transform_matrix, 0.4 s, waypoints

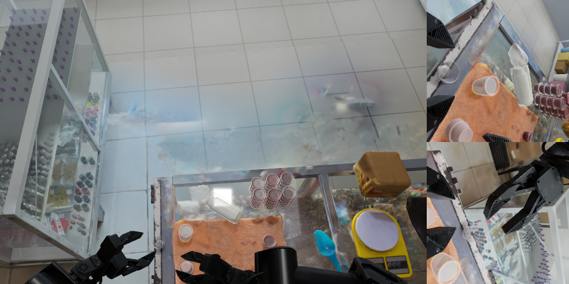R 269 123 106, 27 76 -59, 94 -33 0, 39. L 334 242 87, 50 -59 -64, -77 -64 0, 68. Camera 75 42 1258, 48 0 -88, 1 -100 1
right matrix: 0.193 0.942 0.274 0.269 0.553 -0.335 0.763 0.123 0.811 0.004 -0.585 0.106; gripper: 0.039
left matrix: 0.409 -0.766 0.495 0.334 -0.491 -0.643 -0.589 0.242 0.769 -0.002 -0.639 0.087; gripper: 0.068

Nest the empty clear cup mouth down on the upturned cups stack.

right matrix: 0.193 0.942 0.273 0.270 0.553 -0.334 0.763 0.123 0.811 0.003 -0.586 0.106; gripper: 0.038
left matrix: 0.405 -0.769 0.495 0.356 -0.496 -0.640 -0.587 0.215 0.768 -0.008 -0.641 0.032; gripper: 0.054
